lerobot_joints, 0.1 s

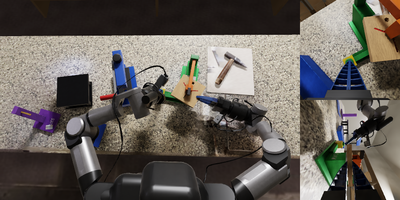R joints -63 -73 98 -66 143 75 41, 451 -199 107, 32 95 1, 0 -1 100, 14. L joints -77 45 -52 -101 61 75 56, 489 -3 90, 46 -34 -82, -60 -80 0, 0. Camera 147 1 1083, 28 5 -96, 2 -100 -4
{"right_j1.pos": -63.3, "right_j2.pos": -73.4, "right_j3.pos": 98.0, "right_j4.pos": -66.1, "right_j5.pos": 143.4, "right_j6.pos": 75.1, "right_j7.pos": 41.4, "right_grip.pos": 14, "left_j1.pos": -77.0, "left_j2.pos": 44.6, "left_j3.pos": -52.1, "left_j4.pos": -101.1, "left_j5.pos": 61.4, "left_j6.pos": 75.4, "left_j7.pos": 56.2, "left_grip.pos": 0}

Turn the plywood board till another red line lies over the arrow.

{"right_j1.pos": -62.1, "right_j2.pos": -76.8, "right_j3.pos": 97.4, "right_j4.pos": -74.2, "right_j5.pos": 140.3, "right_j6.pos": 69.6, "right_j7.pos": 36.6, "right_grip.pos": 0, "left_j1.pos": -77.0, "left_j2.pos": 44.6, "left_j3.pos": -52.1, "left_j4.pos": -101.1, "left_j5.pos": 61.4, "left_j6.pos": 75.4, "left_j7.pos": 56.2, "left_grip.pos": 0}
